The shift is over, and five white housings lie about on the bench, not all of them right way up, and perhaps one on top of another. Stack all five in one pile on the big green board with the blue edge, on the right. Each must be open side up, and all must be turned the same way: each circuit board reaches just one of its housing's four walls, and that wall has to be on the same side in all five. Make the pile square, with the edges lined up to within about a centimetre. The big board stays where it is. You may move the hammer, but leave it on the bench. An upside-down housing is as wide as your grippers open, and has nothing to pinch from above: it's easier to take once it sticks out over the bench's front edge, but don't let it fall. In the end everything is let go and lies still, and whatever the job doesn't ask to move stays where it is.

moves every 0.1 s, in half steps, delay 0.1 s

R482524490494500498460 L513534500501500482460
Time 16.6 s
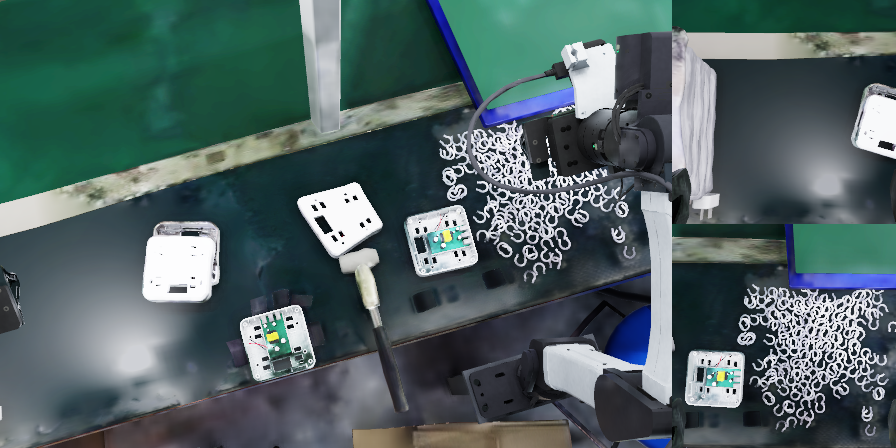C576 R570691329489590542596499527098 L397687277488587548596498528098

R465548483490502497460 L527566502502502465460
R439586469480504496460 L545612503505500437460
R424604460481508494467 L562630511515498419479
R420612461481512494477 L572638518523494406487
R419614463481516492492 L575632527529490400500
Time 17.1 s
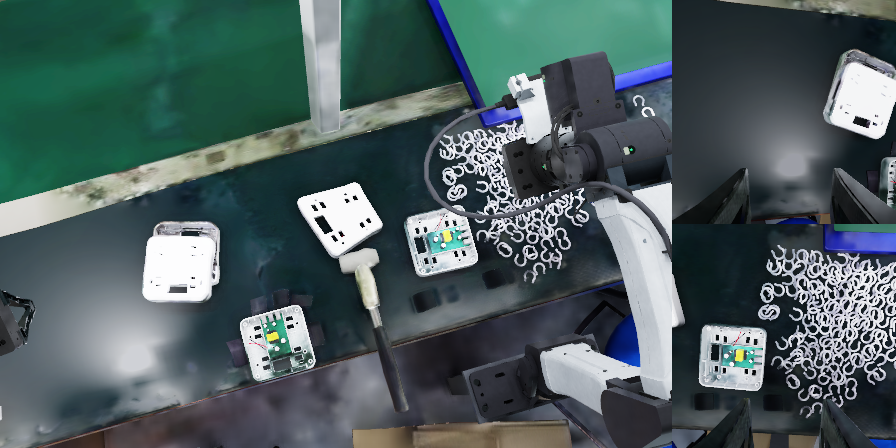C576 R557710320492597525595500531028 L405713273520588542587464533039

R420610469483518493500 L575622536536484398500
R416614472483518495500 L569620540540480397500
R414624473479518494500 L561612540538478403500
R413626471479518494500 L552598541540476410500
R422608476485516495500 L531558543539480443500
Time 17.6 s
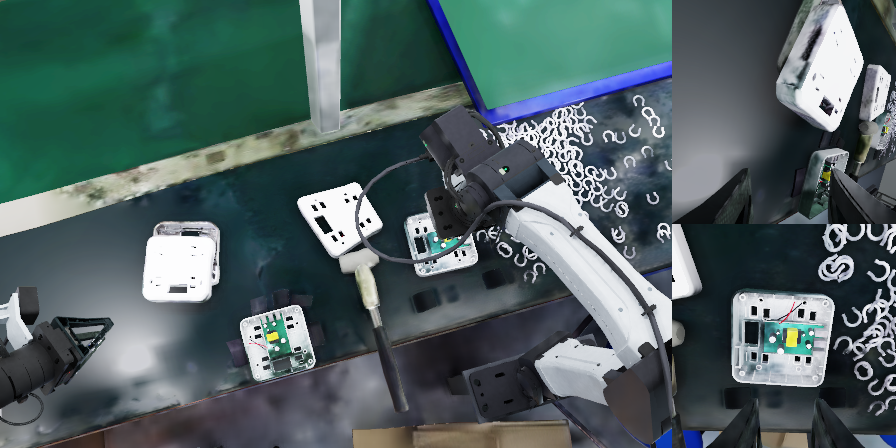C576 R540735310500600507596498528027 L421746273562557554541418539039

R433588479490516499500 L513528540535486469500
R457550491497514503500 L495492538531492489500
R475524499501510504500 L493482529523496493500
R490508499501506503500 L499484516513498491500
R497504497 L504486508507498490500
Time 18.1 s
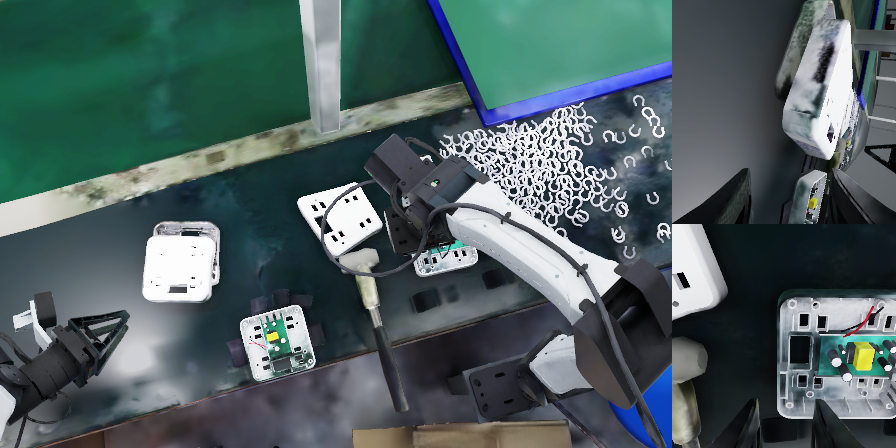C576 R532745308501600504597499522027 L422751277563543564531410530039

R500506494 L505490504504498489500
R502506492 L508490502504498489500
R502506492 L508492500503500490500
R502504492 L506496500502500494500
R501502496
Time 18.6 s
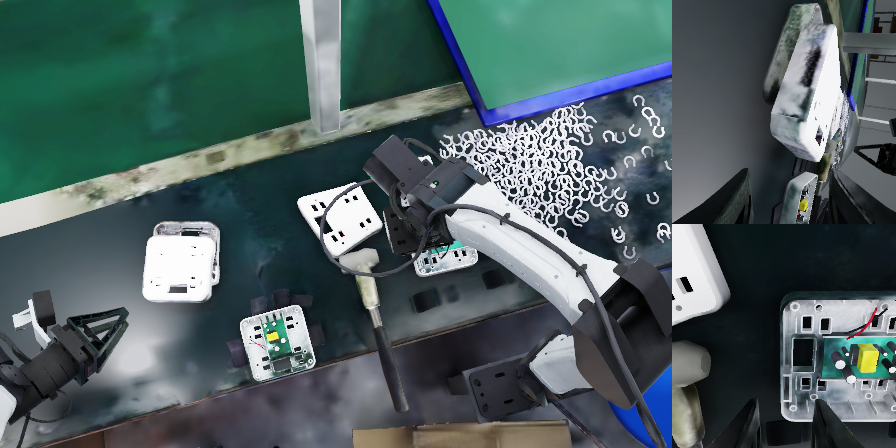C576 R532746308500600504598499521027 L422750278564539566528408528039

hold
hold
hold
R499516502 L507506511
R496530505 L514510523498502499500
R496552507 L527516540499504502500
